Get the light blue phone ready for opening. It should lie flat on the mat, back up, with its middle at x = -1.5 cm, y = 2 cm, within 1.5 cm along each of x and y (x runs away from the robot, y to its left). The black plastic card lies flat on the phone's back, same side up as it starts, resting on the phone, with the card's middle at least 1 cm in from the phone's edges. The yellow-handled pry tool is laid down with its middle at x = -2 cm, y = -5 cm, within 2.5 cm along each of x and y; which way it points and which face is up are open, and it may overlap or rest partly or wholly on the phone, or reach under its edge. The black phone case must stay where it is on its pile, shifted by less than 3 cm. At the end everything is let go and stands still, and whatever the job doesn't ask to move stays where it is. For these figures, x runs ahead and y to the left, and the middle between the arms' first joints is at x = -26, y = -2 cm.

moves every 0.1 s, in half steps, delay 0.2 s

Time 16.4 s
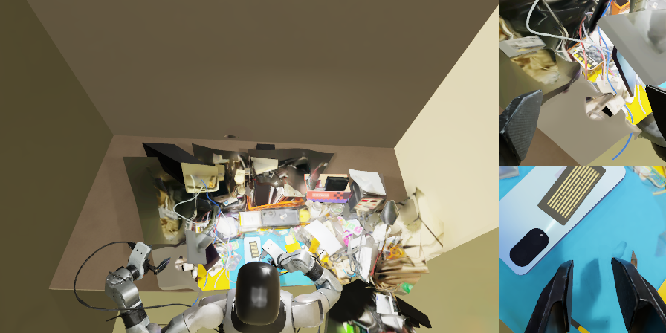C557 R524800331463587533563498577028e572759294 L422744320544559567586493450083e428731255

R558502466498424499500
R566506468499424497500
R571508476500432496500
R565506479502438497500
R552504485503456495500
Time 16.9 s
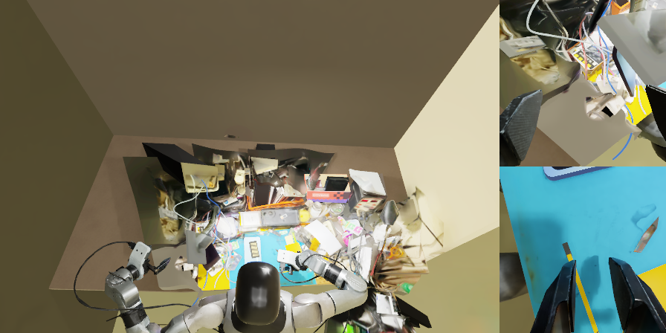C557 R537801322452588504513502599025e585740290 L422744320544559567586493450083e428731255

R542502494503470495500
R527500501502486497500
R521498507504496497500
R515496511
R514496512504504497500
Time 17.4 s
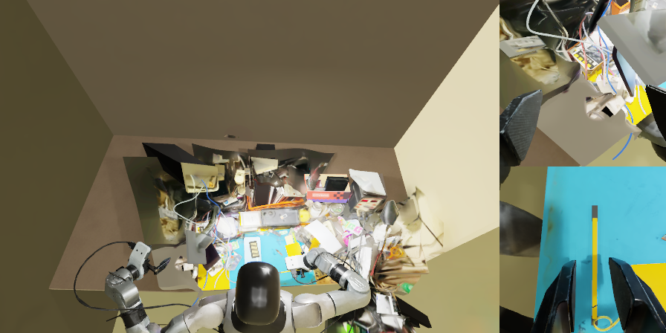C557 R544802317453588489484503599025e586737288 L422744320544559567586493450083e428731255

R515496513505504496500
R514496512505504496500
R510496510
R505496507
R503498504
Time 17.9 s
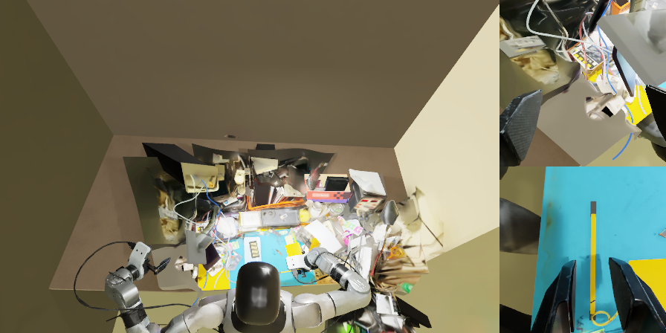C557 R545802318454588490484502599025e587737288 L422744320544559567586493450083e428731255

hold
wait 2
R500512500
R501524498
R501530498
R501528498
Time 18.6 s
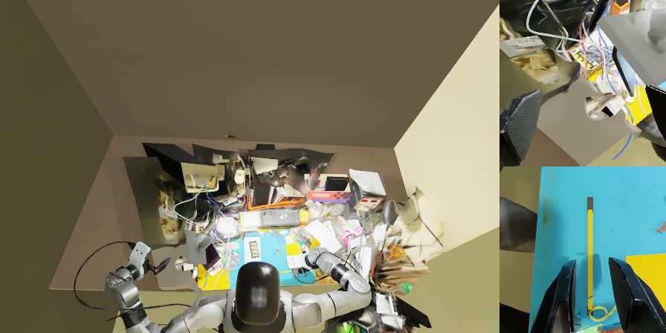C557 R546802319455589492485501599025e587737288 L422744320544559567586493450083e428731255

R499524497
R498520495
R498512495497498501476
R497506496497498501476
R497506496497498501489
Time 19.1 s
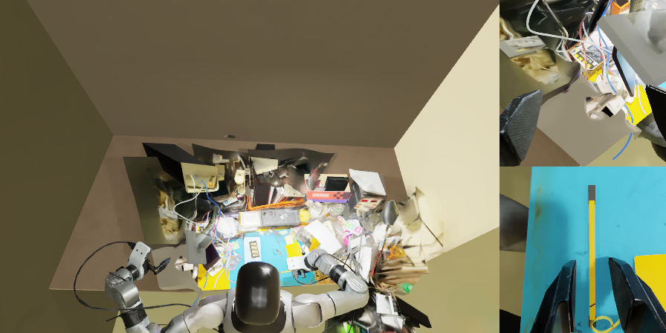C557 R546807319455589492485501599018e586740288 L422744320544559567586493450083e428731255

R499506497
R499506497
R498506495
R500484496
R500464496
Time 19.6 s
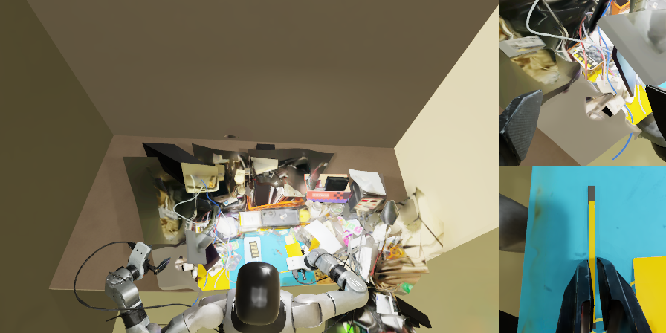C557 R546807319454588491483501599005e586740288 L422744320544559567586493450083e428731255

R497466496
R491480500
R493492501
R495494502
R496494500
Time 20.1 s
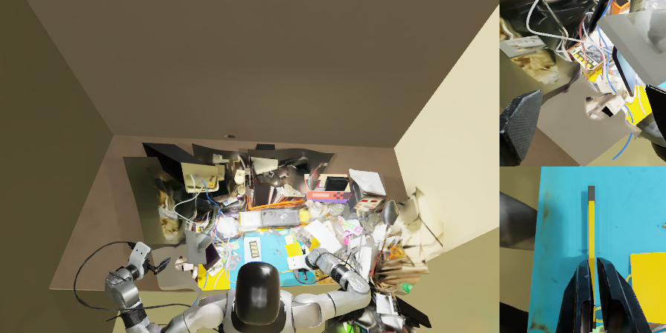C557 R546803318455589491484502599005e587738288 L422744320544559567586493450083e428731255

R497496501
R497496501
hold
hold
hold
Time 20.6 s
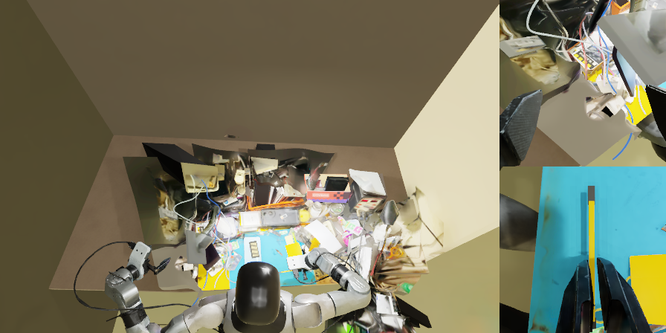C557 R546803318455589491483502599005e586738288 L422744320544559567586493450083e428731255

hold
R495500502500490500496
R490498506500480500496
R481498510501460498496
R475500509499444497496
R469502510501432498496
R474504513500428496496
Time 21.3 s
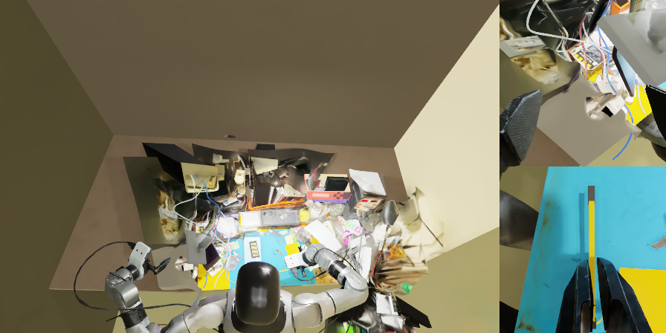C557 R542801320455588484468501595005e584739292 L422744320544559567586493450083e428731255

R472506514500428496496
R471506516500428496496
R470510517500428496496
R470510520500428496496
R466512520499428497496
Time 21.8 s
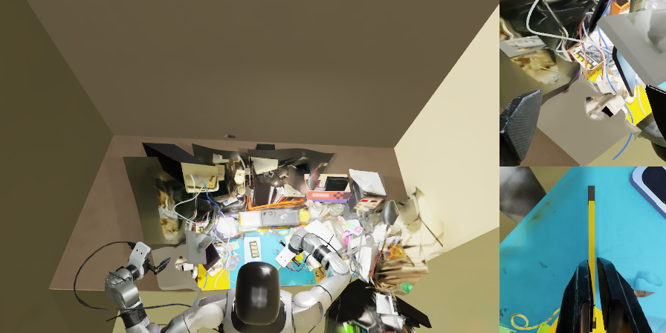C557 R533801324470588464423499564005e573745306 L422744320544559567586493450083e428731255

R472510521500430496496
R475510520500430496496
R481508517508434493496
R496504511507462495496
R515502506506486494496e461498501
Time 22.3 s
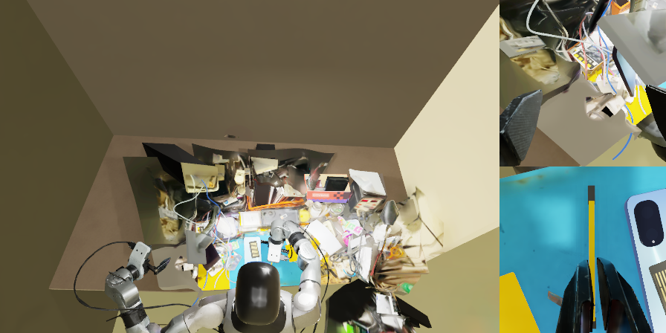C557 R523802328493589454401498512005e550747317 L422744320544559567586493450083e428731255

R514502503501496494496e480500498
Re482500499
R503500504e483502497
hold
hold
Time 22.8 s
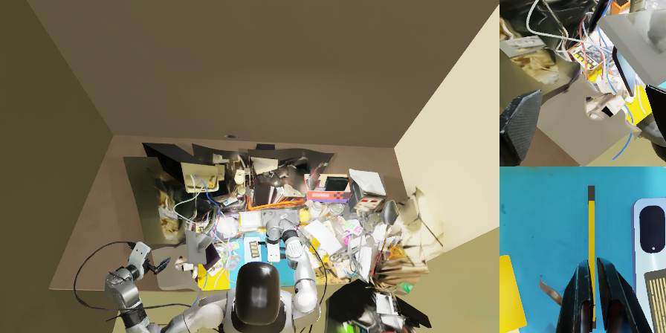C557 R523803329499590456400500501005e540747318 L422744320544559567586493450083e428731255

hold
hold
hold
hold
hold
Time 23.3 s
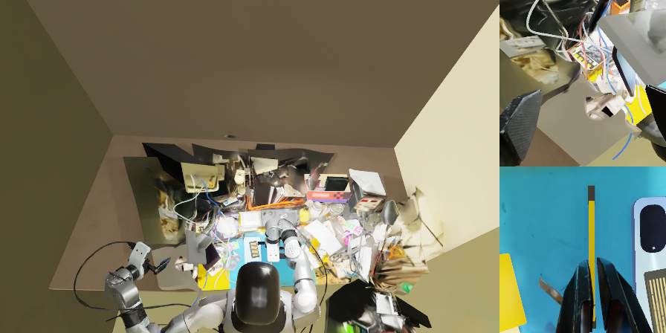C557 R523803329500590456400501500005e539746318 L422744320544559567586493450083e428731255

hold
R497502501500508500496
R495504504501516498496
R494504506503526499496
R495506504504530497496e560472511
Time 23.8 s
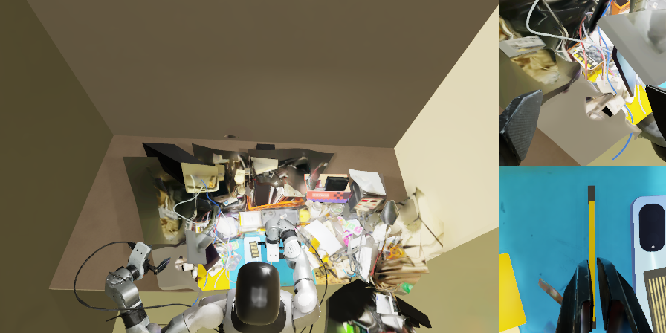C557 R523803329499590456400500502005e540746318 L422744320544559567586493450083e428731255

R495506502505530496496e560470508
R487510495502528497496
R488514498501524498496
R493514505503518499496
R496516503502510501496
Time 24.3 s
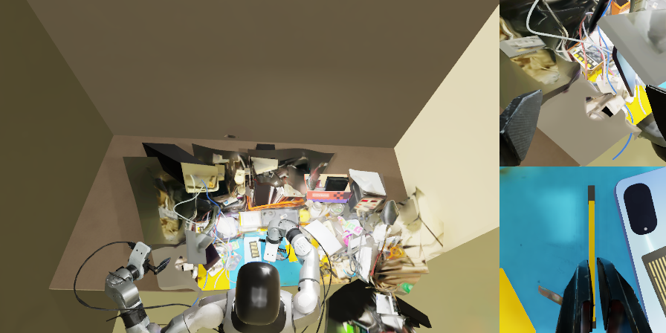C557 R522804331491591459403502524005e548742319 L422744320544559567586493450083e428731255

R500516500
R500512500
R502506501
hold
hold
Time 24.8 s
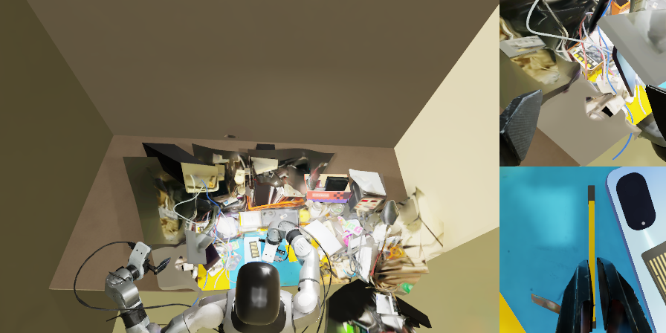C557 R521806331489591461405501530005e548743319 L422744320544559567586493450083e428731255

hold
hold
R503502499499502497517
R501502498499502497517
R498500499500500500512
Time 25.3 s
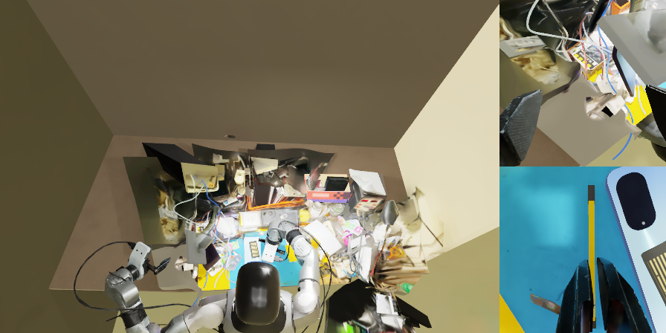C557 R521807331489591461405501530007e548744319 L422744320544559567586493450083e428731255

hold
hold
hold
hold
R500484500
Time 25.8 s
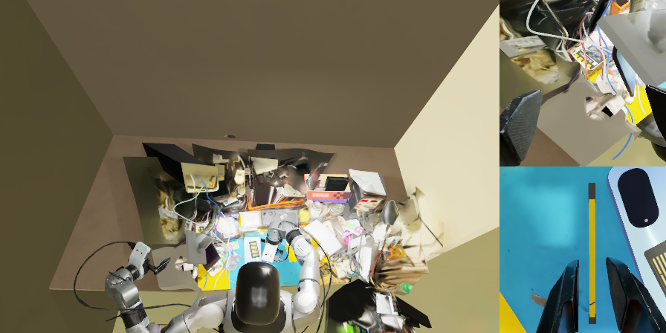C557 R521807331489591461405502531020e549743319 L422744320544559567586493450083e428731255

R500470500
R508446498503512499524
R513432493504524500524
R520432488505534498540
R515438481504534500529
R511454485504528500527
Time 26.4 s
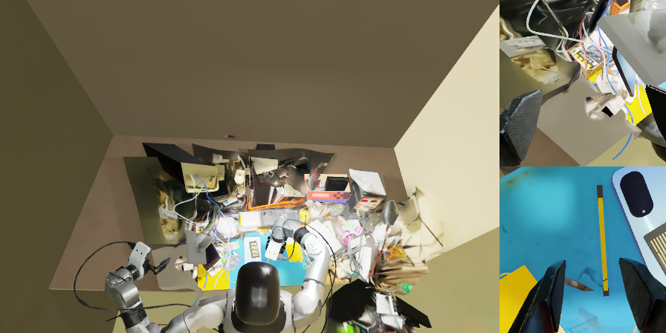C557 R526797332488593465408503540049e558735319 L422744320544559567586493450083e428731255

R504468489502520501513
R497484494501510503506
R496492500
R495494502
R494496503
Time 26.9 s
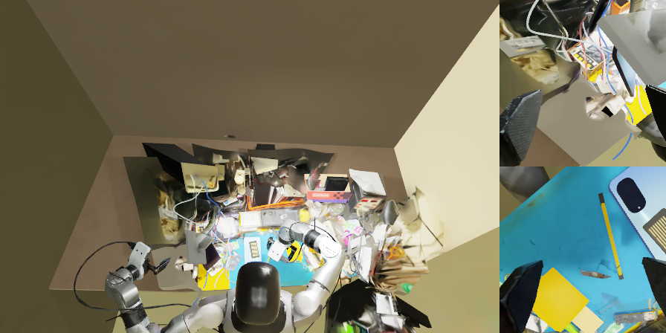C557 R529790329483594469416503555082e567727315 L422744320544559567586493450083e428731255

R495496502
R495496504
R496496503
R496496503
hold
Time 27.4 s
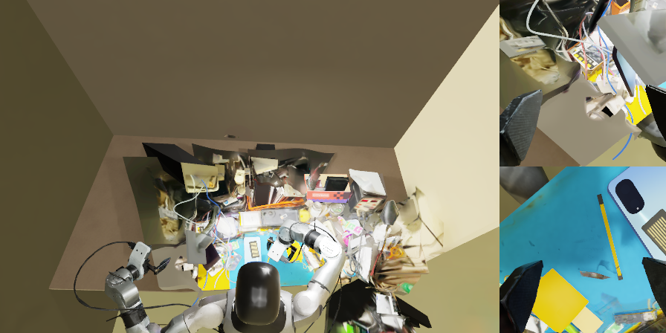C557 R529790329482594470417502555082e567727315 L422744320544559567586493450083e428731255

hold
hold
hold
hold
hold
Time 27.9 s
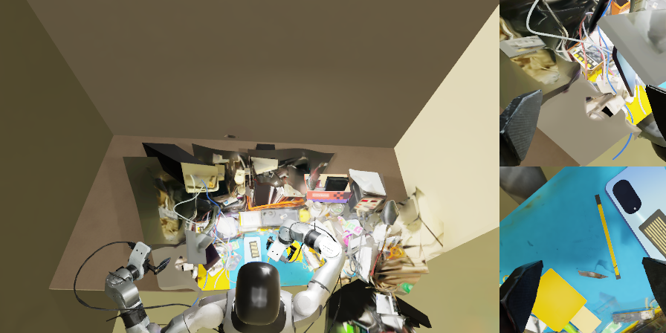C557 R528789330482594470417502555082e567727315 L422744320544559567586493450083e428731255

hold
hold
hold
hold
hold
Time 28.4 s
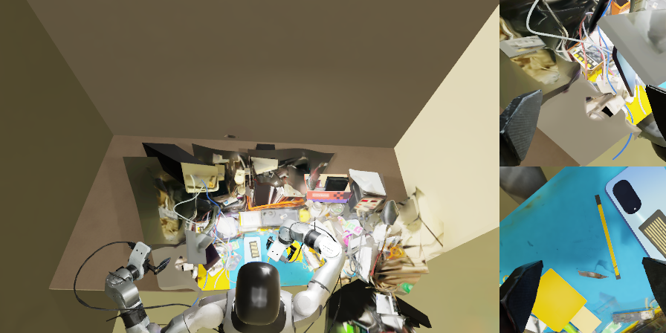C557 R528789329482594470417502555082e567727315 L422744320544559567586493450083e428731255

hold
hold
hold
hold
hold
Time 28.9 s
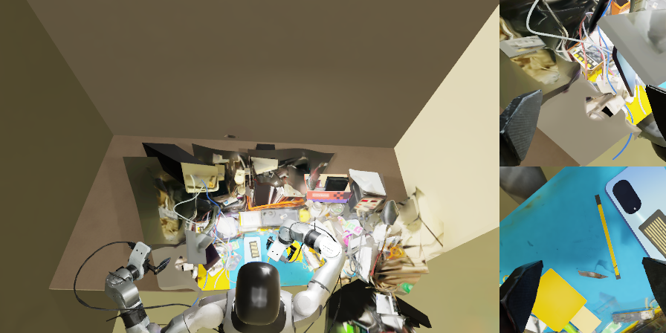C557 R528789329482594470417502555082e567727315 L422744320544559567586493450083e428731255

done
